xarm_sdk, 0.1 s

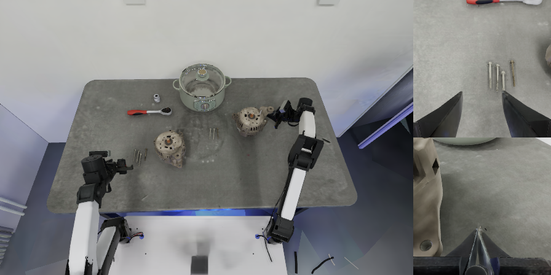R 576 -345 47, 43 75 -51, 86 -51 -3, 0. L 260 334 157, 74 4 -68, 5 -100 0, 39. Camera -107 -16 979, 50 -1 -86, 0 -100 1
right.set_servo_cartesian([575.6, -344.7, 47.1, -176.8, -59.4, 56.3])
right.set_gripper_position(0)
left.set_servo_cartesian([259.5, 333.5, 157.2, -179.6, -47.4, 2.7])
left.set_gripper_position(375)

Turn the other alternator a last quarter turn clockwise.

right.set_servo_cartesian([575.9, -334.2, 45.6, -177.3, -61.9, 59.1])
left.set_servo_cartesian([259.5, 333.5, 157.1, -179.7, -47.4, 2.7])
left.set_gripper_position(385)
